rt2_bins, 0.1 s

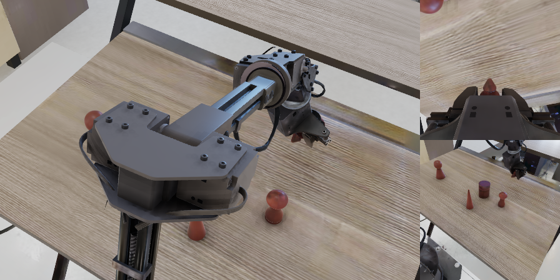R 418 -10 74, 33 -14 -93, 38 93 -1, 27. Camera -27 -108 585, 55 31 -78, 49 -87 0

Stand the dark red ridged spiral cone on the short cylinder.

0 126 130 134 134 135 127 150
